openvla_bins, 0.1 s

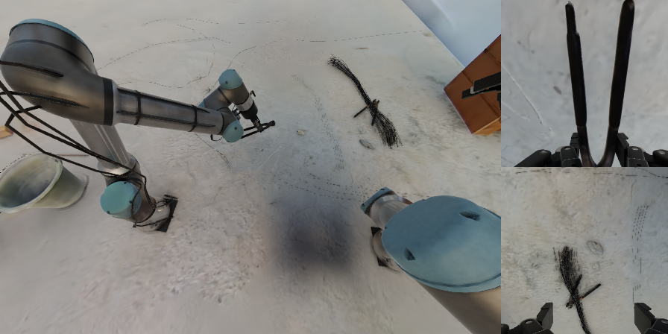R 654 -201 468, 7 1 100, -99 -9 7, 88. L 46 -207 844, 40 34 85, -38 -79 49, 43. Camera 747, -3 -50 -87

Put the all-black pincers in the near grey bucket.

128 128 128 128 128 128 255 103 115 131 126 121 117 9
